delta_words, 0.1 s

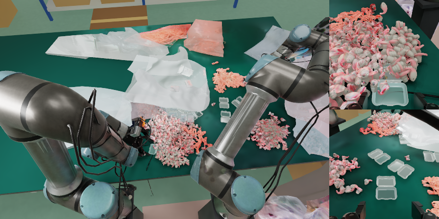R 500 828 724, -59 68 -45, -60 0 80, 68. L -88 917 376, 65 74 -13, -19 0 -98, 69. Camera 934, -1 83 55, 100 2 0

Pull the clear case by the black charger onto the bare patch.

R right 0 close 1 L right 6 near 1 tipaway 0 close 4
